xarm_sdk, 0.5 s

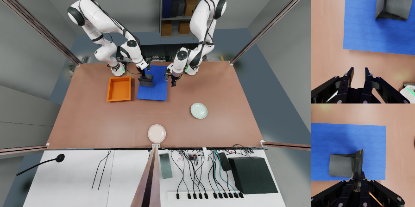R 287 -107 283, 7 12 -99, 100 -6 6, 12. L 372 187 271, -1 -3 -100, -100 2 1, 35. Camera 869 25 1051, -34 -2 -94, 0 100 -2
right.set_servo_cartesian([287.3, -107.1, 283.0, 176.5, -7.2, 86.9])
right.set_gripper_position(113)
left.set_servo_cartesian([371.7, 186.6, 271.3, 179.3, -1.6, -91.3])
left.set_gripper_position(332)

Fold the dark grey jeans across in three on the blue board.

right.set_servo_cartesian([205.1, -104.7, 276.6, 161.8, -7.4, 88.4])
right.set_gripper_position(0)
left.set_servo_cartesian([367.2, 195.3, 264.2, 180.0, -0.4, -92.3])
left.set_gripper_position(336)
